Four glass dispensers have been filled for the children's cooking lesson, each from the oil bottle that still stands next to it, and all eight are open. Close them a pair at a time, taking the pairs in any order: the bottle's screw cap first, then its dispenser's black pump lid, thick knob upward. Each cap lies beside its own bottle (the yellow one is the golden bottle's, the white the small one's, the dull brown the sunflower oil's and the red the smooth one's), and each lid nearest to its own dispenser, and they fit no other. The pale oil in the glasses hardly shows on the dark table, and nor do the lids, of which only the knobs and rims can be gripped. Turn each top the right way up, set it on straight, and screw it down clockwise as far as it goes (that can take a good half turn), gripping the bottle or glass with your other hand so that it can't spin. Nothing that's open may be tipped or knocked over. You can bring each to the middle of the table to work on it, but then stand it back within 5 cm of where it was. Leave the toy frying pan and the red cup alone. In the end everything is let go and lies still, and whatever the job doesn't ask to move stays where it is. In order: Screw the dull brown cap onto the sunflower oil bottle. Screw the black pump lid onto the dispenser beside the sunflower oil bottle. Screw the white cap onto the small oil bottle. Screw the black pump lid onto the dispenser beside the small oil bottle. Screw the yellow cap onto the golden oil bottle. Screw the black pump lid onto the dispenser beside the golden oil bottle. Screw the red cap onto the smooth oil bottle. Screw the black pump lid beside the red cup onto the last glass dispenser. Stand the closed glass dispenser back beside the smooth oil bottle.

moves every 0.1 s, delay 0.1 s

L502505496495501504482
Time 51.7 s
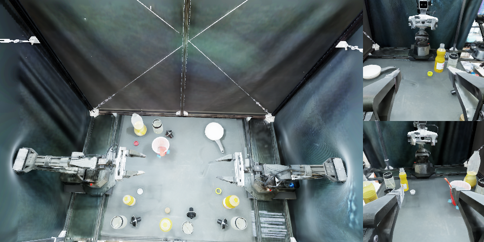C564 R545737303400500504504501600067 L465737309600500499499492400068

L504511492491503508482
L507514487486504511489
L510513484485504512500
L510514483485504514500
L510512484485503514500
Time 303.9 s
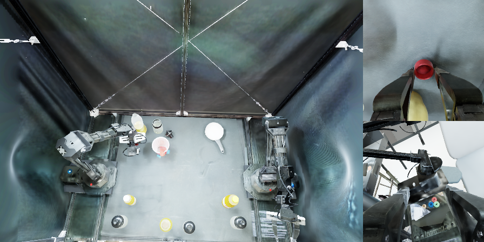C564 R618755227491524403407532517051 L437812361499600500401498485028

R491481495508493519500
R491483496510493520500
R490485497511494521500 L501485498501499499490
R488487497512494520500 L501470496502499499490
R488492497509497513500 L502472497
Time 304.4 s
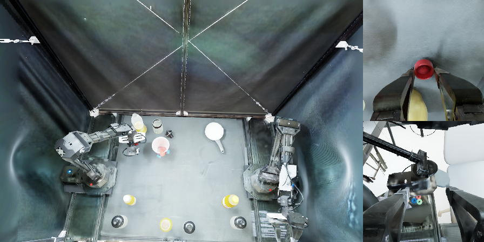C564 R616747227495532406400502506051 L436810360499600500401499484028

R487493497510497512500 L507478491506497493490
R487491498512496514500 L511482485510495488490
R483490498514496516500 L513484480512494484490
R482490499516495516500 L513486478512495483490
R480491499517495515500 L512488479510495482490
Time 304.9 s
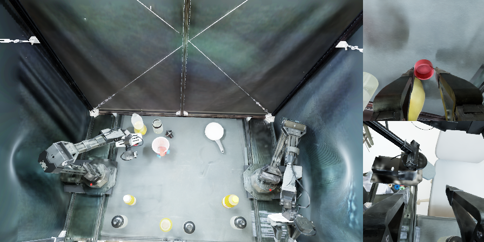C564 R611744227493546411402478497051 L438800355512598512404515478028

R479492500517496514500 L512488479509495482490
R479493500518496513500 L512489480507495481490
R479493501518496513500 L513489479506496480490
R477493502519497512500 L513489480505497480490
R476494502519498512500 L514489480504497479490
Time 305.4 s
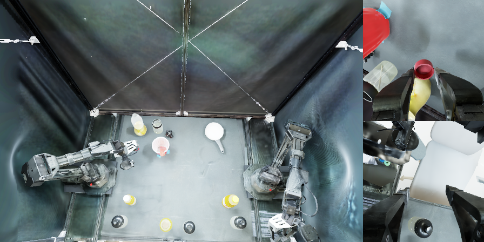C564 R604741229487565425411459480051 L442794346538588527415545473028

R475495503520498511500 L514489480502498479490
R475495503520498510500 L515489480500498479490
R478495503518499508500 L515488480498498479490
R480496502515500507500 L516488479497500479490
R479495507504503506500 L517488479495500480490
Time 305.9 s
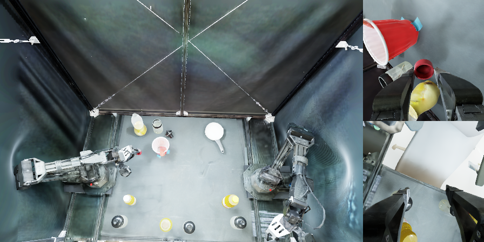C564 R595739232478580444419453465051 L447789338563571531435570470028

R477494512495505507500 L518488480493500480490
R471493519489509509500 L518488478491500481490
R467496523488511510500 L519487478490500481490
R466498524488512511500 L520487478488499482490
R465499525489513512500 L521486478487499482490
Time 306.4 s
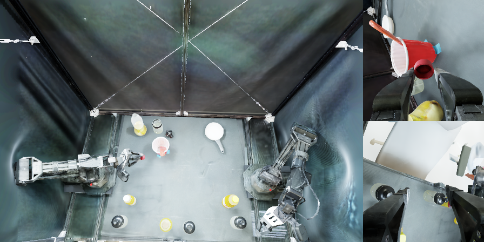C564 R583735240459567438426436479051 L455782329583550523461583460028

R465500526490513512500 L521489479484499484490
R465501527491513512500 L521490481482499486490
R475503518495510507500 L514495489488499491490
R475504517496511507500 L515494488489501492490
R473504519496511509500 L518493485487501491490
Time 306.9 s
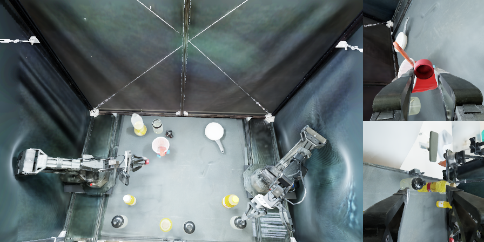C564 R571734250440551439437423498051 L461778322592537516477580444028

R475505518497510507500 L515494488489501493490
R472506521498511507500 L517492487489502492490
R470508523499512508500 L520489488487501491490
R472507521499512506500 L520489489489501492490
R471508522500512506500 L520490488489502492490
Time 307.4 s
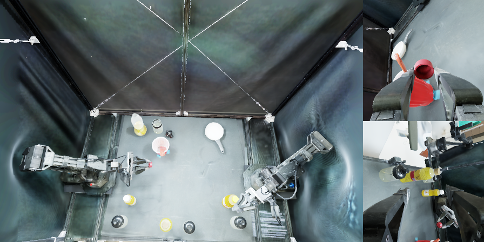C564 R561735259424538447450414509051 L466776318595529510486570430028

R469510524501512507500 L521489488487501491490
R468513525501512506500 L521489488487501492490
R467515527502513504500 L521489488488502492490
R466516527502513504500 L521489489487501491490
R466518527504512504500 L522490489487501491490
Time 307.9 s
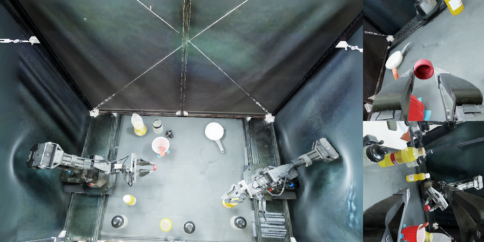C564 R549737269412528461464408514051 L473773314598520505492557419028

R465519528504512503500 L522490489487502491490
R466520529505512502500 L521490490487502492490
R466521529505512502500 L521490490487502492490
R467521529506511502500 L521490490487502491490
R467522529506511501500 L522490489487503491490
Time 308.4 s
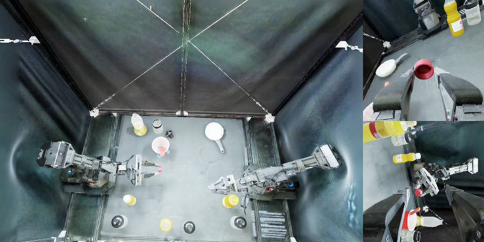C564 R536743281405523478474404512051 L480770311600510501497541409028

R468523530505511501500 L522490490487503491490
R468524530504511500500 L521490490488503491490
R469525530505510500500 L521490490488503490490
R469525530505510500500 L521490490488503490490
R469521527505508501500 L521490490488503490490
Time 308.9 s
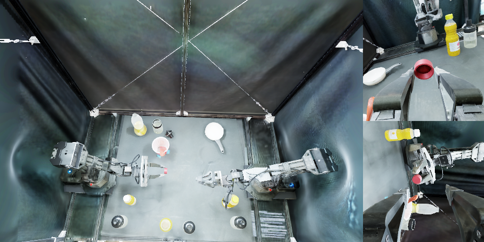C564 R523753292403523493477403505051 L488768308600498498499522403028

R470516524504507501500 L519492492489503491490
R474513521504506501500 L516493492491503492490
R478510517503505501500 L514493493493502493490
R483507513501504501500 L510494493495502495490
R484503510500503501500 L509494494495502495490
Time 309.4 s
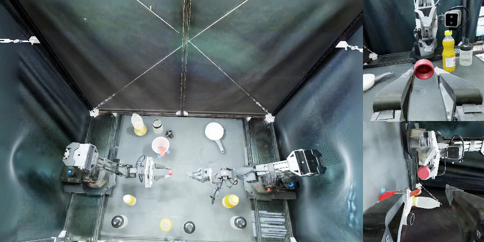C564 R513761300403522502478403499051 L494766306599488497498508400028

R485502508 L508495495496502496490
R486501507 L507495496496502496490
R486501506 L507496495497502496490
R487501506 L507495496497502496490
R487500506 L507495496497501496490
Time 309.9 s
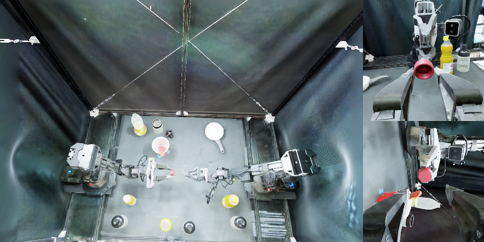C564 R509762301402522503478402498051 L496766306599484496497504400028

R487501506 L506496496497501497490
R490500507 L505496496498501497490
R493499507 L504496496498502498490
R495498506 L503497496
R496498506 L503497497
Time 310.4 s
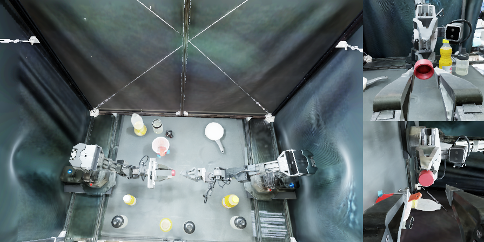C564 R506763301403522503478402498051 L497765305598482496496501400028

R496499506 L503497497
R497499504 L502498498
R498499502 L501498498
L501499498
hold
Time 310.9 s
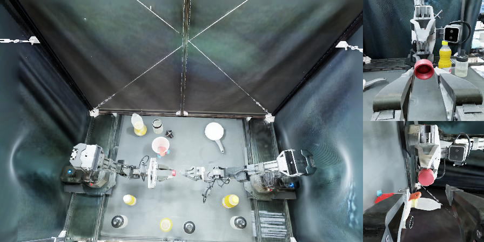C564 R505763302402522504478402499051 L498765305598481496496500400028

hold
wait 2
R492503501
R485505501
R484504501
R486501500
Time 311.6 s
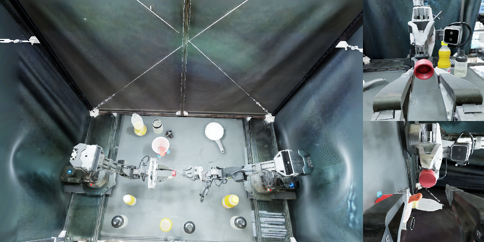C564 R502764303403522504478403500051 L498765305598481496495500400028

R488500500
R490500499
R491500499
R492499499
R492500500
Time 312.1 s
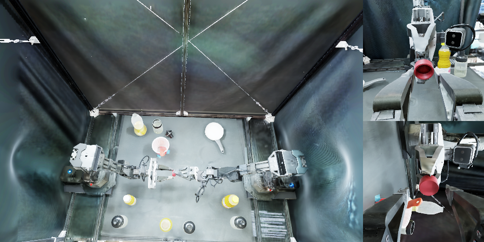C564 R498765303403522504478403500051 L498765305598481496495500400028

R492500500
R494499499
R497498499
R499498499
hold
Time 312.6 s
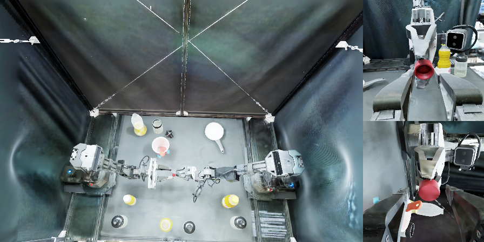C564 R495766303403522504478402500051 L498765305598481496495500400028

R500498499
R500498499
R500498499
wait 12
R500499500501501500460
R500499500501501500460
R500500499500500500464
R500501499500500500474
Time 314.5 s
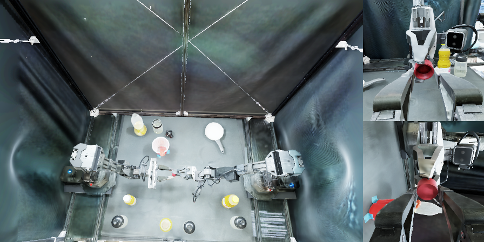C564 R495765304402522505478402500027 L498765305598481495495500400028

R500501499500500500474
R500501499500500500474
L500499501501499500540
L500499501501499500540
L500500500500500500533
L499499499500500499513
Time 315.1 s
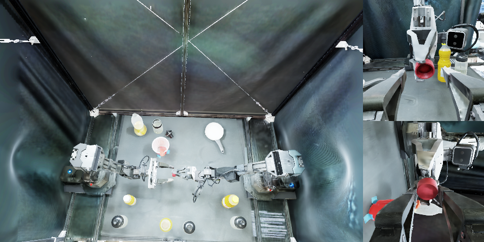C564 R495765304402521505479402500027 L498765305598481496496500400059

hold
hold
hold
hold
L486498504
L472495508500499501500
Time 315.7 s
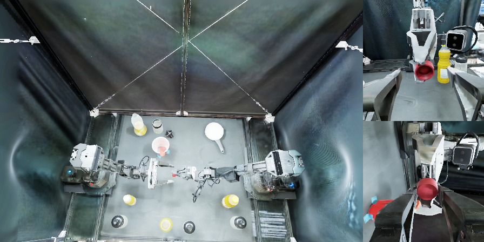C564 R495765304402521505479402500027 L497764305598480496495500400066

L473495508
R505498500501499496490 L478486514500497501500
R510495501502499493490 L482478519500496502500
R514491501502499492490 L481472524499495503500
R510491502501499495490 L487482518499497503500
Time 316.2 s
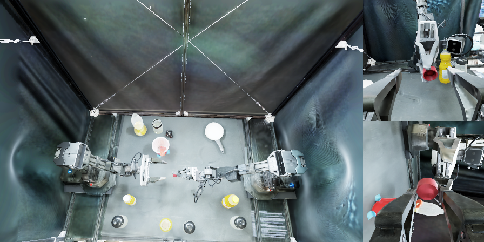C564 R497765303404527504473404498027 L488757308598481498498501400066

R506490504502499493490 L486485518499497503500
R505491505503499490490 L484482520499496503500
R504486507504499488490 L480477525499495503500
R503489507502500492490 L486487519499496503500
R503488507501500492490 L486489520500496504500
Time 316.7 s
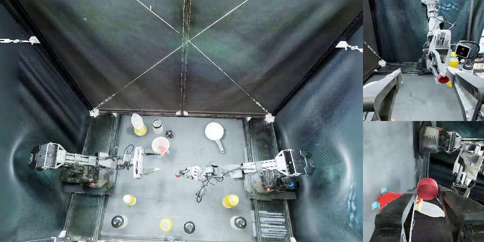C564 R500763302409541502459409492027 L481745316598482503503500400066

R503488507502499490490 L483487522499496504500
R503486508503499488490 L479482529499494504500
R502488508503500492490 L486489522500495503500
R502488508503499492490 L486490523501495503500
R503488508503499490490 L483487525500496503500
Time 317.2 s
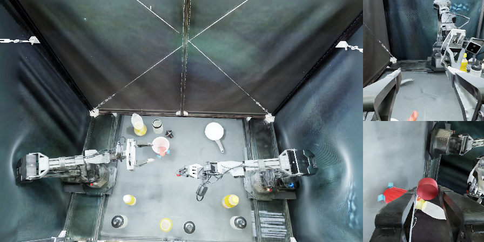C564 R501760303416554501446417488027 L473739324599486508508499400066

R503486508503499488490 L478484535501493503500
R503489507502499492490 L485489526502494502500
R502490507502499491490 L485495526502495503500
R503490508502499489490 L482497526500496503500
R504490508503498487490 L475496538500493503500
